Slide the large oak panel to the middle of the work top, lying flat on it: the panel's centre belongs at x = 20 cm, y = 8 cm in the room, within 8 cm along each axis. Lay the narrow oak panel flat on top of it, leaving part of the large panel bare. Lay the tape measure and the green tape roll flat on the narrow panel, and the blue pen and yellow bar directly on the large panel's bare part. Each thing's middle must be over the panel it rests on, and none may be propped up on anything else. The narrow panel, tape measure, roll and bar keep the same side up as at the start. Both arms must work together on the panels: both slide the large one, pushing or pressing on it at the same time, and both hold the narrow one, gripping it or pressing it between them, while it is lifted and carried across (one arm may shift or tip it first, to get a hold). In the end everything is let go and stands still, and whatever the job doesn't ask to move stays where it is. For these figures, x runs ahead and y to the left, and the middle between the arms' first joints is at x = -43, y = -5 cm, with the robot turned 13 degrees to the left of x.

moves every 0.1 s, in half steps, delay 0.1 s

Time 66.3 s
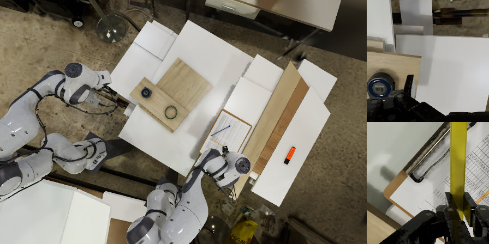C587 R564778215500600500476500597015e477660151 L392769312500600500413500549088e334661215

R485462558500490500490
R481448576500486502490
R480452578500488502490
R485466564500492502490
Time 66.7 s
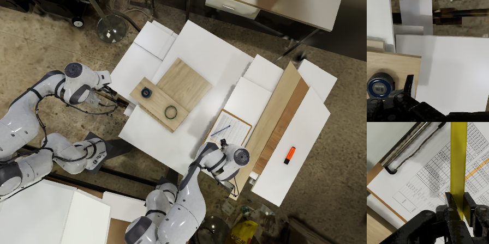C587 R560769227500600500468500595015e477660152 L392769312500600500413500549088e334661215

R489482559500492500490
R485484564498490500490
R485494566498490500490
R487504565498492500490
